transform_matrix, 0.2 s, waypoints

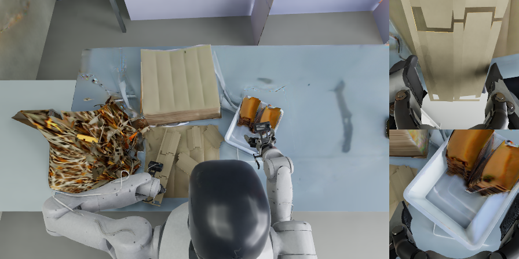R 457 -237 212, 80 15 -59, 19 -98 1, 121. L 211 260 63, 6 -1 -100, -23 -97 -1, 82. Camera 72 52 1338, 34 1 -94, 0 -100 -1
right matrix: 0.574 0.186 0.797 0.457 0.116 -0.983 0.145 -0.237 0.810 0.009 -0.586 0.212; gripper: 0.121
left matrix: 0.971 -0.232 0.065 0.211 -0.232 -0.973 -0.007 0.260 0.064 -0.009 -0.998 0.063; gripper: 0.082

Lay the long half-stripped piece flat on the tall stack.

left matrix: 0.970 -0.232 0.067 0.221 -0.232 -0.973 -0.014 0.260 0.068 -0.002 -0.998 0.103; gripper: 0.071
